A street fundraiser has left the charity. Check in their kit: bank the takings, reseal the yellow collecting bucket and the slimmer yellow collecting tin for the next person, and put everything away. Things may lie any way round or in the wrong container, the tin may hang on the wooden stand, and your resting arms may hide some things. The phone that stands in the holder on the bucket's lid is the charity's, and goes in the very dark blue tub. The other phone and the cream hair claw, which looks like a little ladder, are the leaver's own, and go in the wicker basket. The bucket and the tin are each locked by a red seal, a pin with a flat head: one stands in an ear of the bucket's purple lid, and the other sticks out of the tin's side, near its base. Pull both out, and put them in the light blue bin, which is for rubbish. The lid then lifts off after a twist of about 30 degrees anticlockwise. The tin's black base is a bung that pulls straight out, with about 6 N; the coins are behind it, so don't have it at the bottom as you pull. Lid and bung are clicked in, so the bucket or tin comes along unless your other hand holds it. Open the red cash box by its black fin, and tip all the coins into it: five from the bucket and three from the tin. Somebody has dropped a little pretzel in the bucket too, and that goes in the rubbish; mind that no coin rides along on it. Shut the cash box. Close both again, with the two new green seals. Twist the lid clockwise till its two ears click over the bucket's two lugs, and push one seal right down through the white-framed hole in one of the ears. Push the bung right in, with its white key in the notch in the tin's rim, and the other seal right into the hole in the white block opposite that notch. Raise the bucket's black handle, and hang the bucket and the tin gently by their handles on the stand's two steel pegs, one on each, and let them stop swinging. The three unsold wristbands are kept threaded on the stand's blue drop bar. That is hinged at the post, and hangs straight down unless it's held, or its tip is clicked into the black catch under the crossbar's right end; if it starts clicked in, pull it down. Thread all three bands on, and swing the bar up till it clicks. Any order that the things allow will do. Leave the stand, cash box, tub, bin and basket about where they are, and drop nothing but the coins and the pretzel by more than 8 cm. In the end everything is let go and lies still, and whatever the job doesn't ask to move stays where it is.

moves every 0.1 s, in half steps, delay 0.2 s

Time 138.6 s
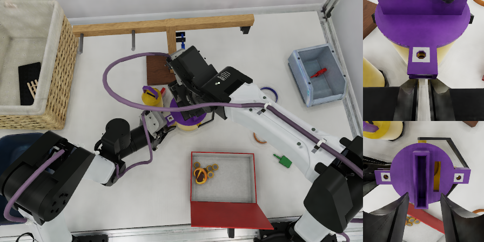C571 R509670319478590538583497556043 L492693317580520556557500418009

R598496474485462483500
R595504471485460485500
R590500473487460487500
R588500475491460489500
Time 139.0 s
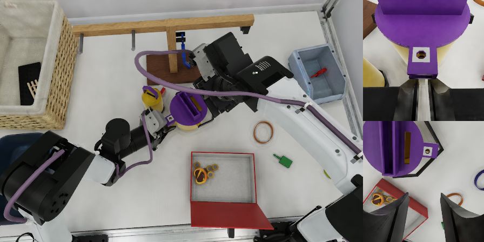C571 R526665319481593533576493565043 L492693317580520556557500418009

R590502479493460491500
R586508479491460491500
R584514481491462491507
R582518481491462491507
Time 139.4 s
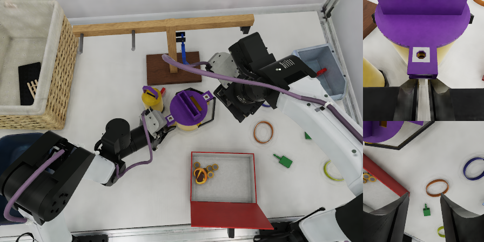C571 R540667316485596524564491576043 L492693317580520556557500418009

R580520480491462493505
R582520481493462493500
R580520482493462493500
R578522482493462493500
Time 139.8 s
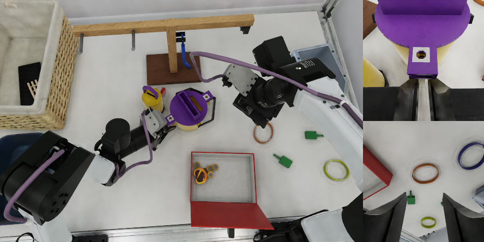C571 R554672315489598516552492585050 L492693317580520556557500418009

R578524484493462493500
R578526484493462493500
R578526484493462493500
R579526488493462491500
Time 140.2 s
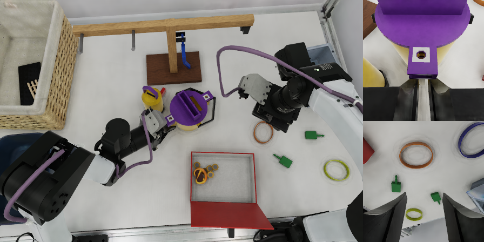C571 R568677313493599510539494592050 L492693317580520556557500418009

R581524490495462492500
R579524492495464490500
R559518495497472492500
R550516496496474494500
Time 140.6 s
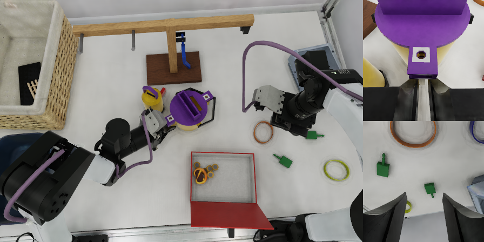C571 R581681311496600504525497597050 L492693317580520556557500418009

R542514497496478494500
R543516495494480496500
R539516493494484496500
R533514493494486496500
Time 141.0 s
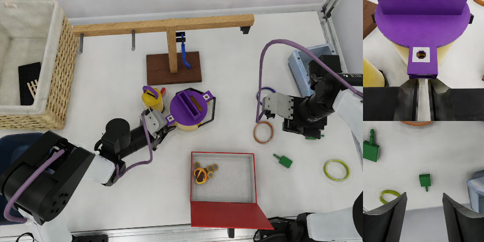C571 R588683311499600503514497599050 L492693317580520556557500418009

R527514492494488498500
R523512492494490498500
R523512492494492500500
R521514492494492500500
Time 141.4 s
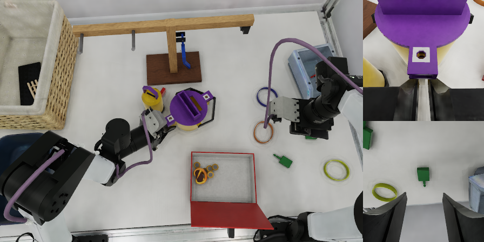C571 R593684311502600502508498600050 L492693317580520556557500418009

R521512492494492500500
R515512491494494500500
R509510491494496500500
R505508490
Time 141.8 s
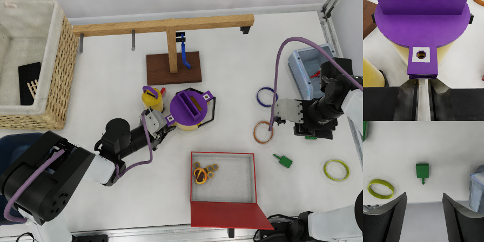C571 R596685311503600501505498600050 L492693317580520556557500418009

R503508490
R503508490
R503508490
R501506490
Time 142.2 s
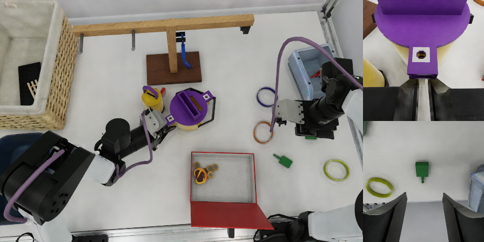C571 R597685311504600501503499600050 L492693317580520556557500418009

R501504492
R498502494
R498500496
hold
